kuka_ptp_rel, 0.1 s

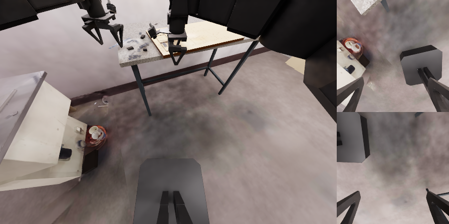R joints -91 7 92 -51 -92 49 90, 659 -10 148, 0 -1 -100, 100 4 0, 99. L joints 98 -33 -100 55 99 7 -89, 711 282 177, 0 0 -100, -26 -96 1, 99. Torso joints 40. Base. Camera 222 25 385, 51 -1 -86, -1 -100 0

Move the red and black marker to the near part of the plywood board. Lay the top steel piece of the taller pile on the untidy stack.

R: GRIP(98.9)
SET_base({forward 4.9, left 1.0, turn_left -0.09})
